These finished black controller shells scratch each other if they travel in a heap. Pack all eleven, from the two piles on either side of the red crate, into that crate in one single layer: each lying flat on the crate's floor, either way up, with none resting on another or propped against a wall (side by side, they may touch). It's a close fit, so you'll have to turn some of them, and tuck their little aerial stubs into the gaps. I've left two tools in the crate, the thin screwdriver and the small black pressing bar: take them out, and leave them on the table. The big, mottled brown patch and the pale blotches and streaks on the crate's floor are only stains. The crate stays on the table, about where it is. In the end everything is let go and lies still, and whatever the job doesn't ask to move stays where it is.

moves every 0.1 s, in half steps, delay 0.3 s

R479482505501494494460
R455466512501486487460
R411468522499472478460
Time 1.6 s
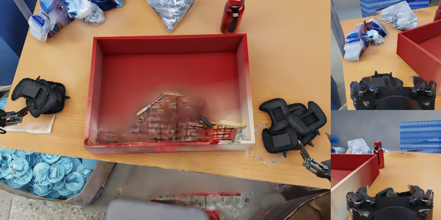C571 R606740314473529592596504527088e574755180 L390736345541557571587501450088e351697202

R382482530498462470469e567452498
R366496531485452470481e605424514
R365512529472450473490
R383516527464460477500
R399518524463468479500
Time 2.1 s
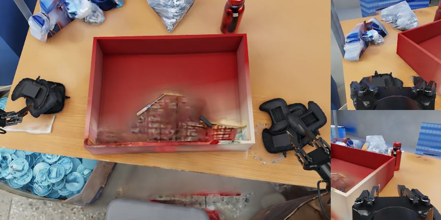C571 R587735319459536584587489547034e585747182 L390736345541557571587501450088e351697202

R424516519469478482500e607340561
R448516515476488485500e589312544
R461526509476494485500
R462526506476494485500
R471516508483496487500
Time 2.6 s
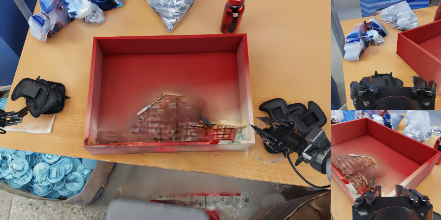C571 R561737325447564556568493573029e613716198 L390736345541557571587501450088e351697202

R489514506487500488500
R473528508480500484500
R454534512473500479500e446330626
R437546520471498471500e420340661
R435564522471502470500
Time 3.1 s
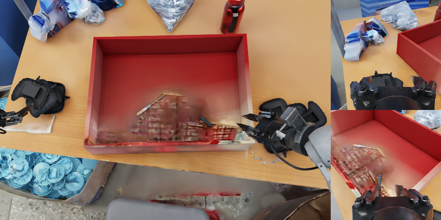C571 R553742327453578542565499576029e618668213 L390736345541557571587501450088e351697202

R449564519478502474500
R467558515486502481500e418450604
R488532511494502491500e446466555
R501510506
R509502502
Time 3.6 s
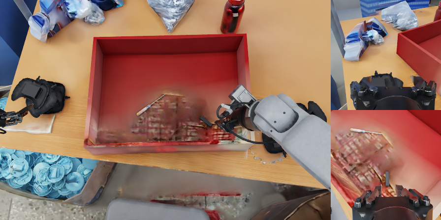C571 R538754332471593523566502575029e602639246 L390736345541557571587501450088e351697202

R502498502
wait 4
R493534508
R487568515
R480586512e461514574
R479580517e455512573 Le498470498
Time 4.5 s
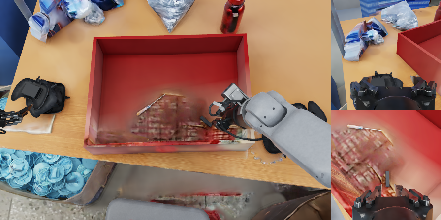C571 R537757333474594522567501574029e595635253 L390736345541557571587501450088e351696202

R488562513 Le498462498
R493546508
R493522506500500498472
R495508503500500498472e481492514
R497500503500500500482e483490508 Le498472500
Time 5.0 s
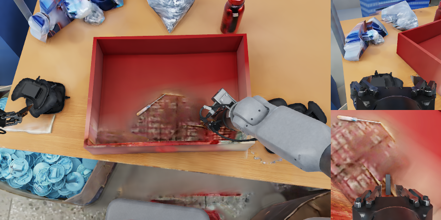C571 R533775336474594522567501574029e589640267 L390736345541557571587501450088e350693202

R500500502500500500490 Le498474500
R500478500500500500490 L528500498500506498460
R498454500500500500490 L561498499498514492460
R503420495500494502490 L603498496495526489460
R508402488500488502490 L624498496493534487470
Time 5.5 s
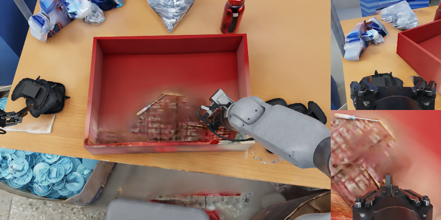C571 R533776337475594522567500574011e587639268 L390736345541557571586500450083e350690203

R526398480502484500490e492436426 L636502495488538492481e480472588
R538404467500480500490e493438420 L632506496483540496491e483472608
R557418453500480498490 L630510494477538505500
R566428447502480500490 L627514499474532514500
R572448435500478502490 L605508502486526511500
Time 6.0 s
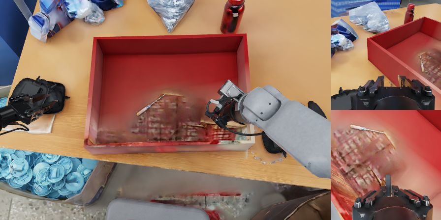C571 R536755334473594519560501580011e588629255 L417736344562558553570490430030e347688217

R542474460500488502490 L554502503497512503500
R513494485 L509502502
R497500495
hold
hold
